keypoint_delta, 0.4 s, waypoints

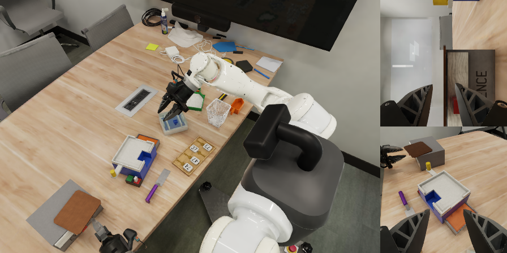R -100 719 638, -65 65 -40, -52 0 85, 42. L -325 855 250, -70 1 71, 1 100 -1, 30. Camera 956, 1 78 63, 100 -1 0

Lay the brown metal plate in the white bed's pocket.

R500500500498500503503500496 L475501526499503499500494499
